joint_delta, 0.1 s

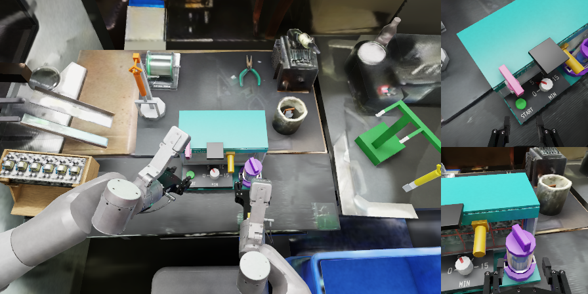R joints -13 17 -42 -121 26 24 -60, 392 -120 95, 90 -13 -42, -14 -99 1, 56. L joints -46 50 60 -124 -103 51 50, 406 74 126, 50 -35 -79, -58 -82 0, 39. Camera 150 -1 865, 41 -4 -91, -3 -100 3

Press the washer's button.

done
